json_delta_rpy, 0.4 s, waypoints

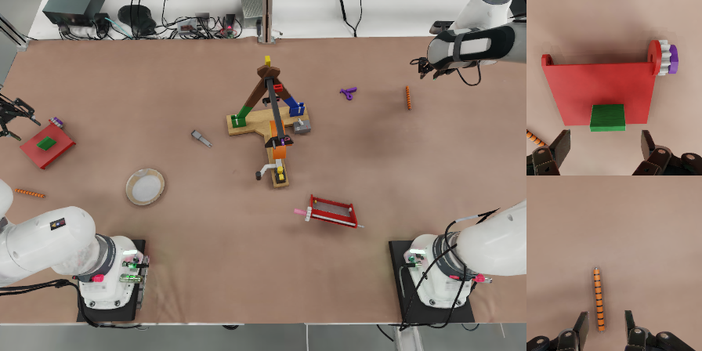R 641 -600 140, 14 -14 -98, -16 -98 12, 38. L 434 881 110, -26 -31 -91, 75 -66 1, 74. Camera -53 19 934, 35 1 -94, 0 -100 -1

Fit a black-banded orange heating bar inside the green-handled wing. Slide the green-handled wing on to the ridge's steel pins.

{"right": {"position": {"x": 4.0, "y": 5.1, "z": -55.4}, "rotation": {"roll": 8.3, "pitch": 8.4, "yaw": 2.7}}, "left": {"position": {"x": 0.4, "y": 0.8, "z": -1.6}, "grip": 0.88}}
